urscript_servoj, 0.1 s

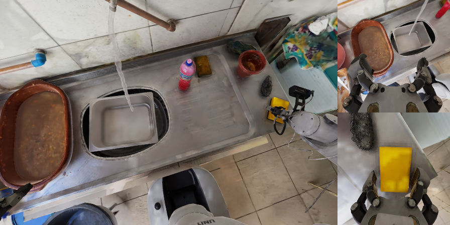R joints -38 12 26 -116 24 47 23, 365 -535 138, 45 -31 -84, -57 -82 0, 99. L joints 113 -29 -160 -116 -7 -18 -79, 361 450 409, 75 -30 -59, -38 -92 -1, 120. Camera 310 31 819, 27 -7 -96, -27 -96 0
servoj([-0.6689, 0.2125, 0.4537, -2.0256, 0.4254, 0.8257, 0.4078]) # right
rq_move(46) # right
servoj([1.9755, -0.5105, -2.8005, -2.0326, -0.1169, -0.3209, -1.3845]) # left
rq_move(0) # left

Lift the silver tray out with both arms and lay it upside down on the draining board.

servoj([-0.6573, 0.2387, 0.4788, -2.0616, 0.4230, 0.8417, 0.4447]) # right
rq_move(45) # right
servoj([1.9825, -0.4876, -2.7795, -2.0334, -0.1020, -0.2933, -1.3756]) # left
rq_move(84) # left
